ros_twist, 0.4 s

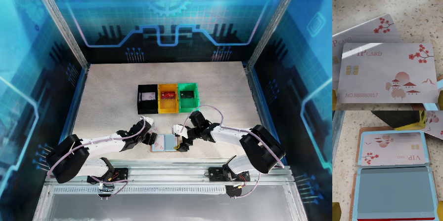R 168 -40 51, -5 77 -63, 100 2 -5, 80. L 224 115 28, 54 -25 -80, -42 -91 0, 84. Camera -166 0 942, 50 1 -86, 0 -100 -1

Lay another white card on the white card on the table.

right_twist: {linear: {x: -0.001, y: 0.001, z: 0.001}, angular: {x: 0.00, y: 0.01, z: 0.01}}
right_gripper: {position: 0.080}
left_twist: {linear: {x: 0.013, y: 0.005, z: -0.023}, angular: {x: 0.01, y: -0.02, z: 0.46}}
left_gripper: {position: 0.081}
